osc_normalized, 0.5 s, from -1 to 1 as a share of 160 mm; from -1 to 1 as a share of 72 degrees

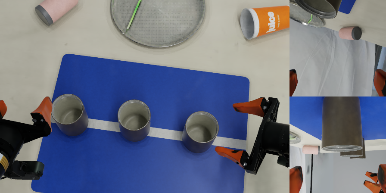R 272 -196 150, 26 82 -52, -95 30 0, 99. L 255 234 203, 89 -9 -44, -5 95 -30, 99. Camera -12 -42 993, 37 4 -93, 11 -99 0

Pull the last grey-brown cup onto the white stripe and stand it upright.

done
